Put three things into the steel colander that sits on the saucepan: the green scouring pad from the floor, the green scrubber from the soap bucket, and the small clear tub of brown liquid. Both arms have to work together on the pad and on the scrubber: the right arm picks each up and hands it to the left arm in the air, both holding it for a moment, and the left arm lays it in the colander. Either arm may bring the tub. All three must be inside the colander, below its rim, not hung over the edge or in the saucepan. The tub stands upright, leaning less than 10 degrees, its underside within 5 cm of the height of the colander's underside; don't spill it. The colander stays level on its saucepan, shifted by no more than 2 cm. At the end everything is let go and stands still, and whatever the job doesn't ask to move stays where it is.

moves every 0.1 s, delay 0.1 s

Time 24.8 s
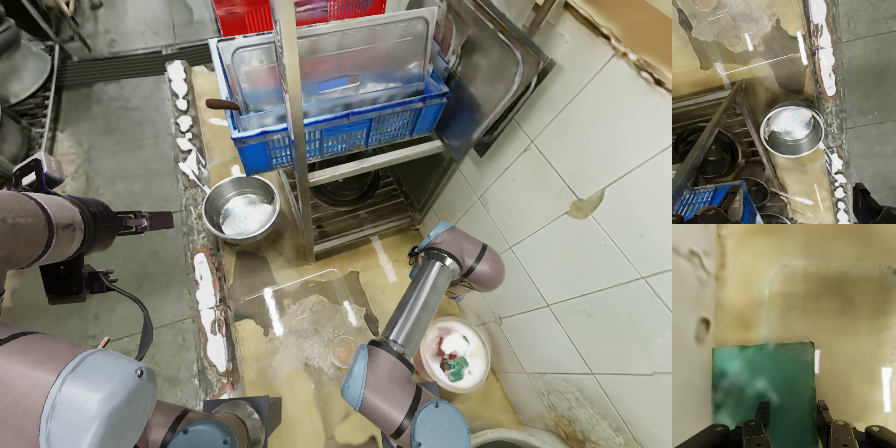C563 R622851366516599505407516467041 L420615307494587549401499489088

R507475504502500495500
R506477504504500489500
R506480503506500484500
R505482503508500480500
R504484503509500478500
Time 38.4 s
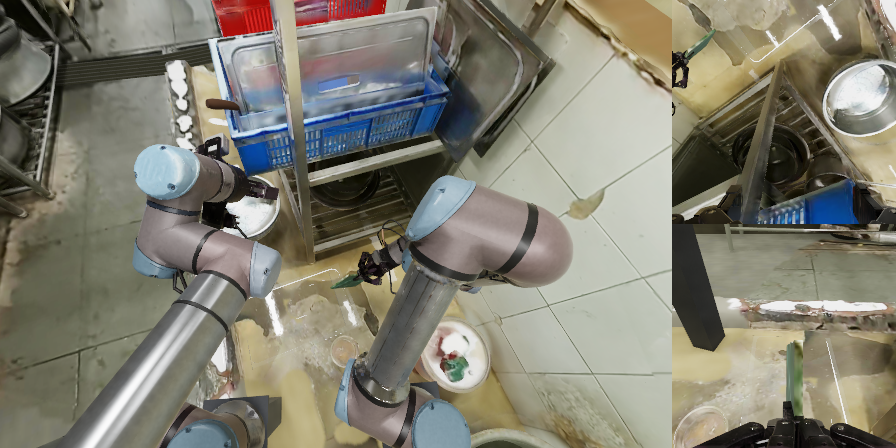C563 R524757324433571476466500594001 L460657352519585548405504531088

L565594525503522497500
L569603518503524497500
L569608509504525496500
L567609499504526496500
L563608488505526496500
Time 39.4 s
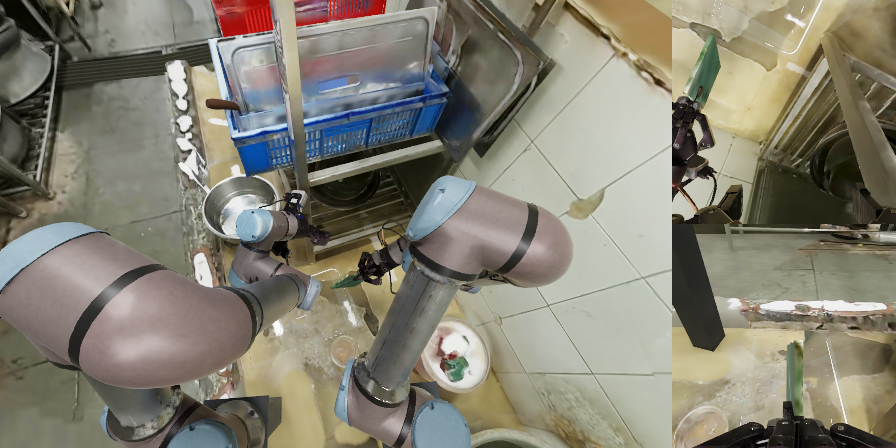C563 R524757324433571476466500594001 L496716351548579538432506573088

L530573445506522496500
L525565443505521496500
L520557442505520496500
L516549444505518497500
L512542446505517497500
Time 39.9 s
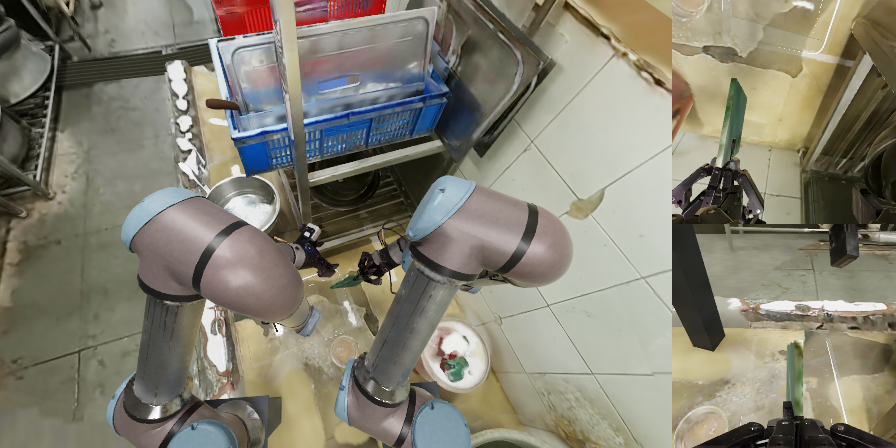C563 R524757324433571476466500594001 L505737335559574531450503587088

L509535450504515497500
L506528456504513497500
L504522462503511498500
L503517469503508498500
L502512478502506499500
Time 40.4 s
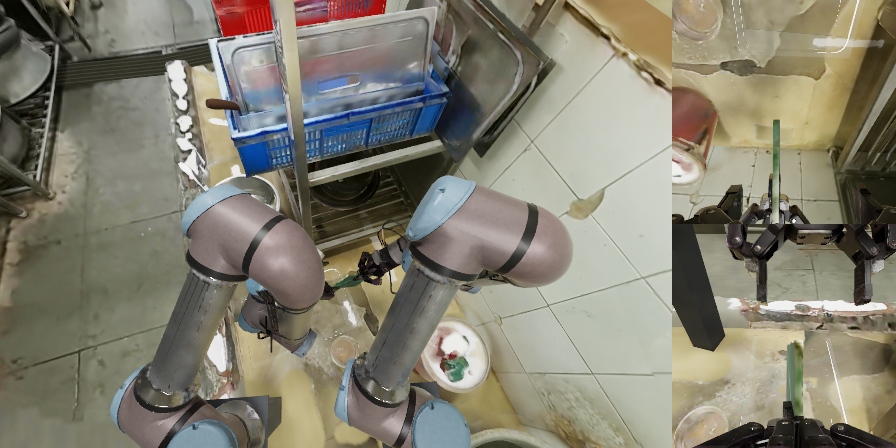C563 R524757324433571476466500594001 L507746321565571525463501593088

L501507485501504499500
L500504491
L500502495
L500502497
L500501498
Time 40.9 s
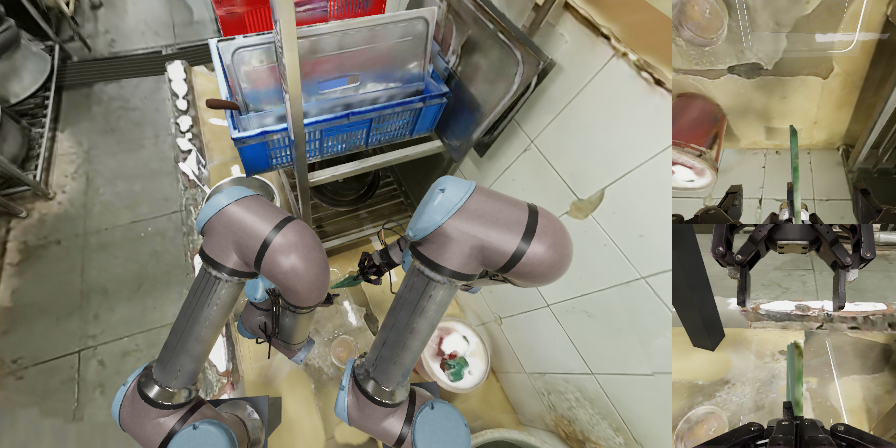C563 R524757324433571476466500594001 L507748318567571524466500594088

hold
hold
L503504501500500500480
L505507502500500500480
L508509503500500500480
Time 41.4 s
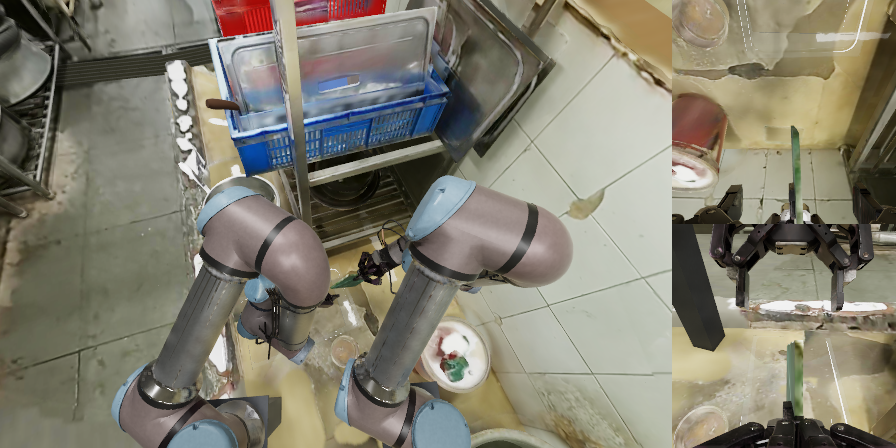C563 R524757324433571476466500594001 L507748318567571524466500594088

L509510504
L509510504500500500489
L509509504
L508508504
L507507503500499500481
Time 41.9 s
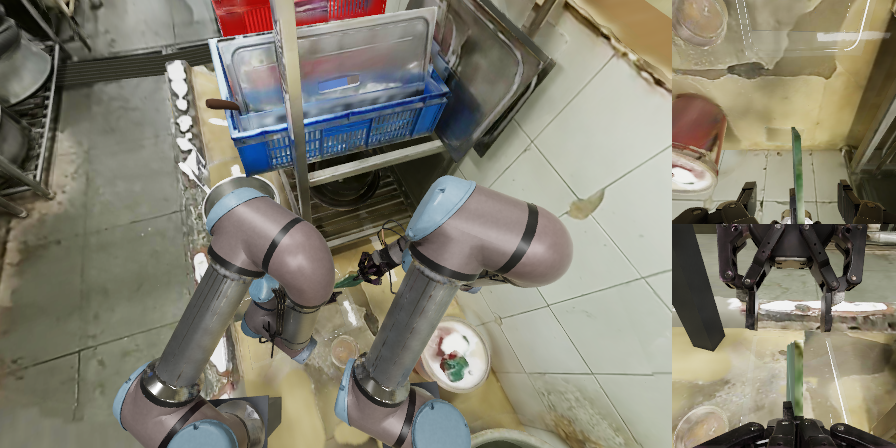C563 R524757324433571476466500594001 L510751319567571523466500594068

L507506503500499500481
L506506503500499500480
L506505503
L505505503500500500489
L505505502
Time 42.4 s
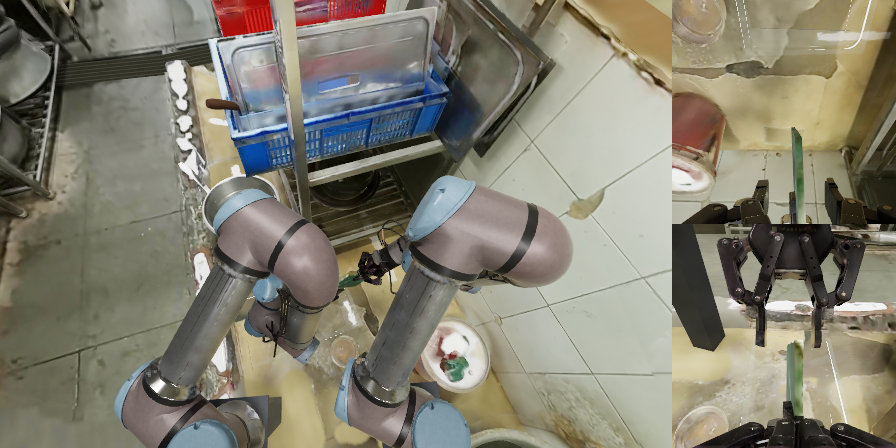C563 R524757324433571476466500594001 L512753319567571524466500594049

L504505502
L504504502
L504504502
L504503502
L503503502
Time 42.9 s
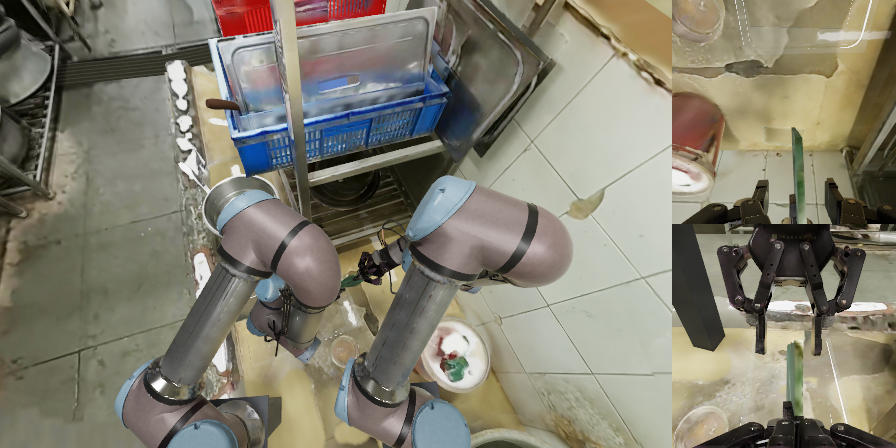C563 R524757324433571476466500594001 L513754320567571524466500594048

L503503502
L503504502
L503504502
L503504501
L503503501
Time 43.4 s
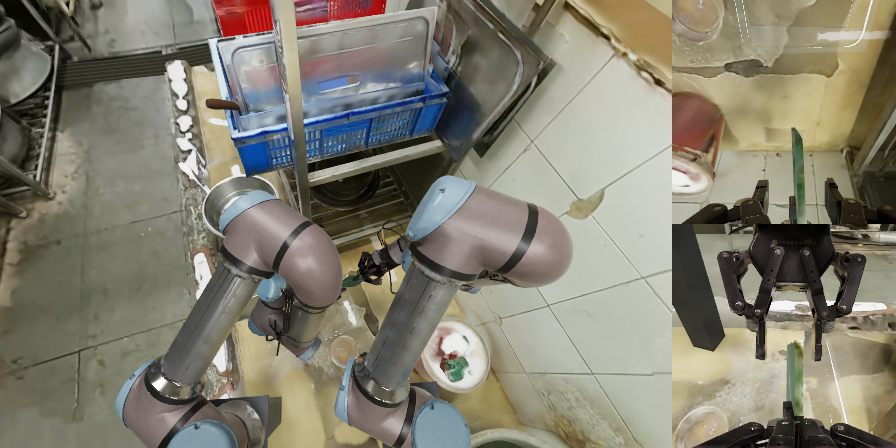C563 R524757324433571476466500594001 L514755320567571524466500594048

L503503501
L503503502
L502502502500500500460
L502501502500500500460
L501501501500500500460
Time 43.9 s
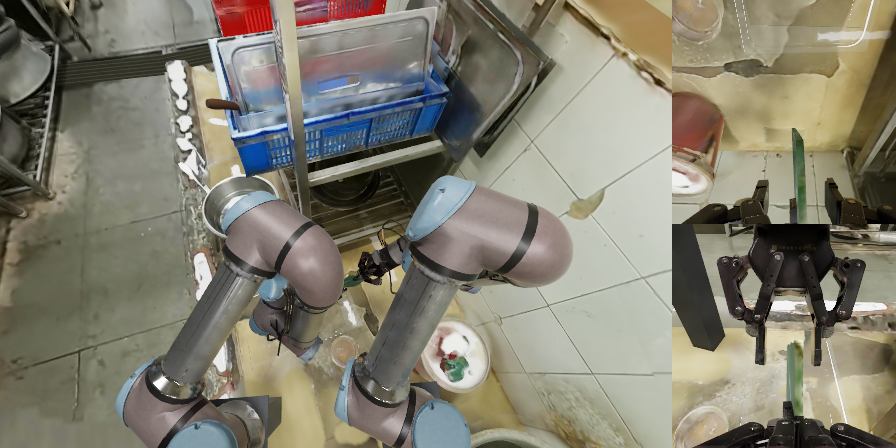C563 R524757324433571476466500594001 L514756320567571524466500594048

hold
L501501500500500500461
L501501500500500500475
L501500500500500500489
L501500501500500500492
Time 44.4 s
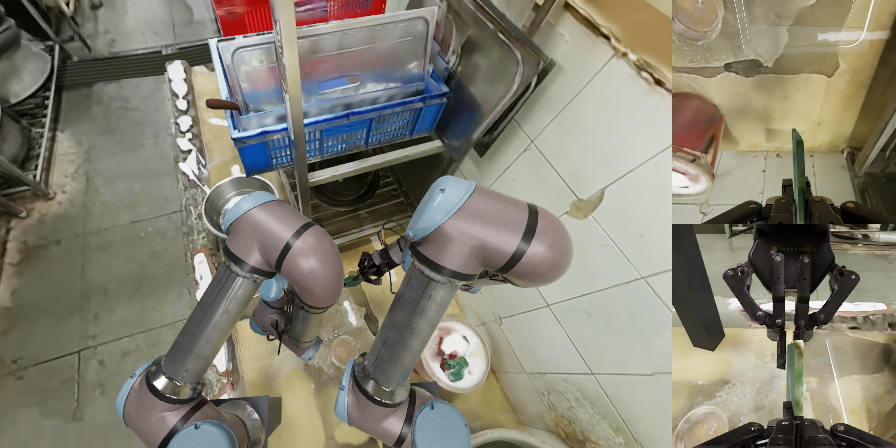C563 R524757324434571476466500594001 L514756320567571524466500594004

hold
hold
hold
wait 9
R500500500500500500525
R500500500500500500525
